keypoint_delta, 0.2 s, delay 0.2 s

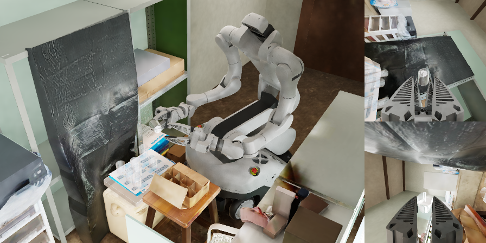R -135 1044 1502, -46 -28 -84, -21 96 -20, 50. L -65 1046 1447, -96 -18 20, 22 -96 19, 62. Camera 1272, 0 56 83, 100 0 0

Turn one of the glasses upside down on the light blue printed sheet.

R499500500498512498503489503 L475496503500497500499506497
